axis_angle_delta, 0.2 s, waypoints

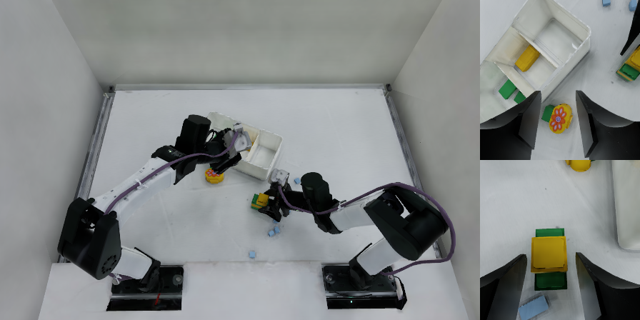R 228 -39 50, 32 87 -36, 94 -35 -1, 55. L 319 57 179, 40 -74 -54, -92 -32 -25, 41. Camera -173 42 969, 52 -1 -86, -1 -100 0

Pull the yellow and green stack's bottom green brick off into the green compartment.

right position: 0.0 0.0 0.0; gripper: 5.5
left position: -1.1 -2.7 2.4; rotation: -0.29 -0.69 -0.66 20.7; gripper: 4.0
